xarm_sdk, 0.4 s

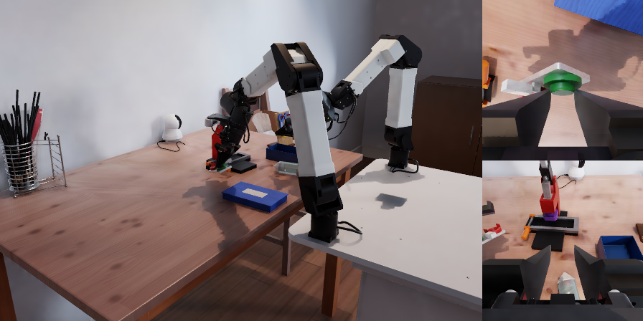R 318 -39 142, 88 4 -48, 3 -100 -3, 30. L 401 175 77, 36 15 -92, -33 94 2, 24. Camera -343 1109 502, 55 -77 -33, -81 -58 1
right.set_servo_cartesian([317.6, -39.2, 142.1, -176.3, -61.2, -1.4])
right.set_gripper_position(294)
left.set_servo_cartesian([401.4, 175.0, 76.6, 178.6, 23.1, -161.2])
left.set_gripper_position(230)

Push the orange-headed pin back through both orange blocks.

right.set_servo_cartesian([317.6, -39.1, 142.2, -175.8, -61.1, -2.0])
right.set_gripper_position(310)
left.set_servo_cartesian([397.7, 166.1, 73.3, 174.2, 32.7, -145.6])
left.set_gripper_position(0)
